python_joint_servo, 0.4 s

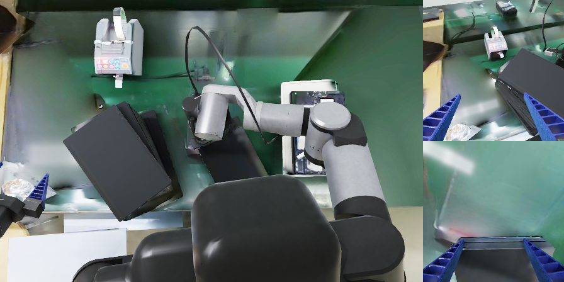R joints -66 -21 71 -80 -61 81 -36, 317 -19 25, 1 0 -100, 32 -95 0, 94. L joints 65 51 69 -130 126 51 136, 251 414 357, 76 -32 -57, -38 -92 1, 103. Camera 133 22 1122, 16 -2 -99, -15 -99 0
right.servo_j([-1.144, -0.375, 1.246, -1.400, -1.057, 1.421, -0.633])
right.gripper.move(0.094)
left.servo_j([1.133, 0.890, 1.201, -2.265, 2.197, 0.896, 2.373])
left.gripper.move(0.103)

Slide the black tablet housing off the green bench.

right.servo_j([-1.138, -0.405, 1.289, -1.481, -1.056, 1.412, -0.592])
